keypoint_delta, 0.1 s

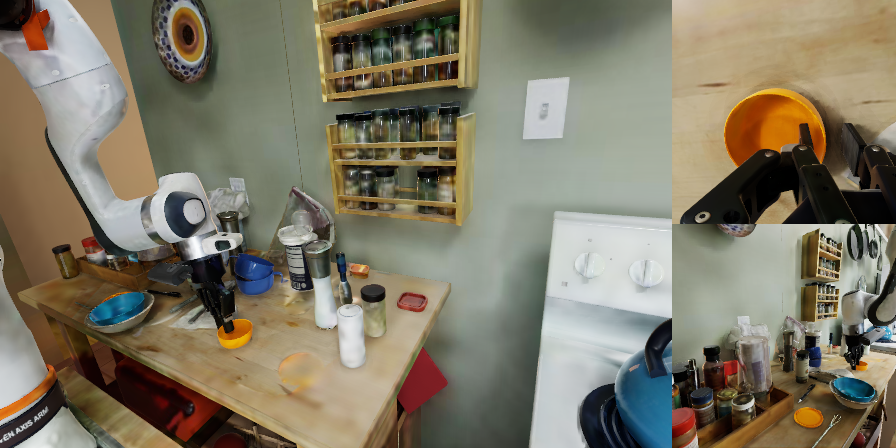R -289 442 669, 14 98 -15, -72 21 66, 27. Camera 467, -3 32 95, 100 9 0

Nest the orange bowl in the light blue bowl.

R500499500482507520522495484
